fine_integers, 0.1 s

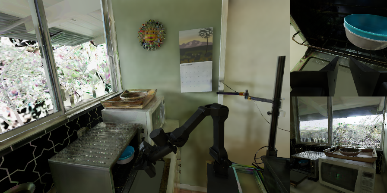R 394 243 145, 79 34 -51, 39 -92 0, 20. Camera 103 763 624, 38 -90 -22, -93 -37 -7
39364,24297,14548,-25157,-5136,-14374,2040

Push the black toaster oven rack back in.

40237,24425,14542,-25133,-5188,-14483,2010
